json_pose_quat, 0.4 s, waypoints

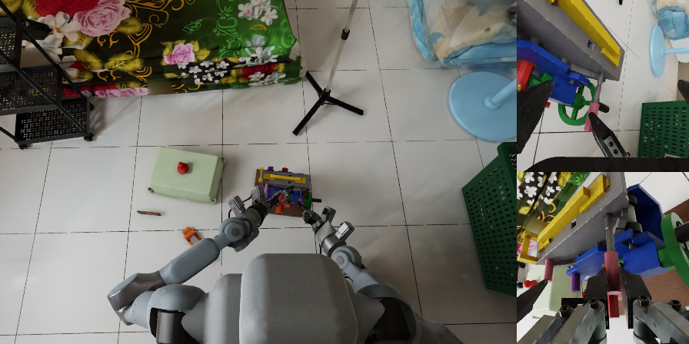R 371 -116 214, 76 42 -50, -8 -70 -71, 12. L 405 -54 274, 60 -62 -51, 15 -54 83, 100. Camera 59 51 1515, 32 0 -95, 0 -100 0
{"right": {"position": [0.371, -0.116, 0.214], "rotation": [0.334, -0.844, 0.195, -0.372], "gripper": 0.012}, "left": {"position": [0.405, -0.054, 0.274], "rotation": [0.431, 0.842, 0.216, 0.244], "gripper": 0.100}}

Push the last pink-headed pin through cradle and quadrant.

{"right": {"position": [0.378, -0.117, 0.215], "rotation": [0.334, -0.843, 0.195, -0.373], "gripper": 0.000}, "left": {"gripper": 0.101}}
